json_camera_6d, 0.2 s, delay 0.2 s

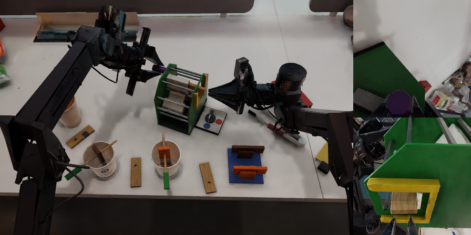R 93 -62 760, -100 -4 7, 4 57 82, 10. L -47 -131 805, 63 12 77, 29 -95 -9, 18. Camera 711, -4 -57 -82
{"right": {"position": [0.093, -0.062, 0.760], "rotation": [0.069, -0.823, 0.564, 0.038, 0.567, 0.823], "gripper": 0.010}, "left": {"position": [-0.047, -0.131, 0.805], "rotation": [-0.722, -0.284, 0.631, 0.292, -0.952, -0.094], "gripper": 0.018}}

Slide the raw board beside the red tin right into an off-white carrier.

{"right": {"position": [0.092, -0.063, 0.757], "rotation": [0.064, -0.824, 0.563, 0.038, 0.566, 0.823], "gripper": 0.009}, "left": {"position": [-0.048, -0.131, 0.805], "rotation": [-0.723, -0.282, 0.630, 0.291, -0.952, -0.092], "gripper": 0.006}}
